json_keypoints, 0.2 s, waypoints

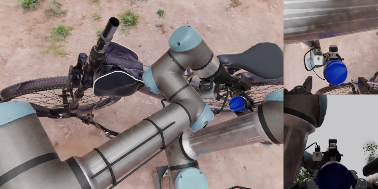R 236 -440 771, 37 66 66, 89 -44 -6, 62. L 260 -398 810, -37 -67 -64, 25 59 -77, 88. Camera 77 -2 1422, 35 -13 -93, -16 -98 8
{"right": {"points": [191.8, -518.9, 692.6, 199.3, -421.8, 773.7, 272.3, -457.9, 769.1]}, "left": {"points": [304.3, -317.2, 886.7, 273.2, -365.9, 768.6, 246.1, -429.6, 851.0]}}

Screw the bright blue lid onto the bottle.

{"right": {"points": [191.6, -519.6, 692.4, 216.8, -431.1, 772.2, 253.9, -449.3, 769.9]}, "left": {"points": [282.6, -348.7, 853.6, 252.9, -395.8, 734.4, 225.5, -460.9, 815.6]}}
